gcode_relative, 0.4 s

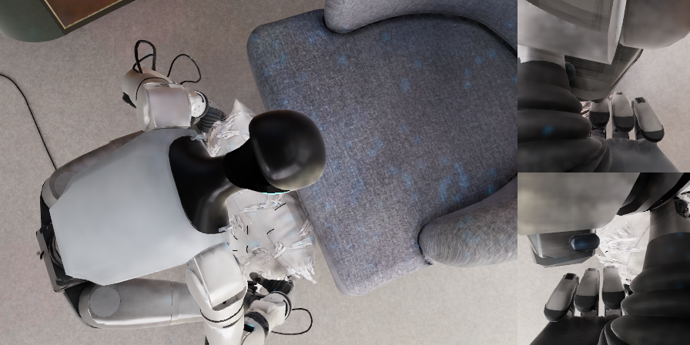R 86 -149 287, -43 57 -70, -76 19 62, 84, tips -18 -50 141, -18 -158 133, 4 -85 87, 19 -87 83, 34 -91 75. L 57 232 292, -39 -51 -76, 68 40 -62, 84, tips -24 56 135, -23 162 131, 0 94 84, 15 96 80, 30 99 73. Camera 46 -197 1622, 7 22 -97, 95 -31 0

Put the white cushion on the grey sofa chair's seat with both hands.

T1 G91 G1 X-8.9 Y12.5 Z53.6 A1.4 B-13.5 C4.6 S84.0
T2 G91 G1 X-9.8 Y-7.0 Z50.2 A-0.8 B-14.3 C-5.5 S84.0
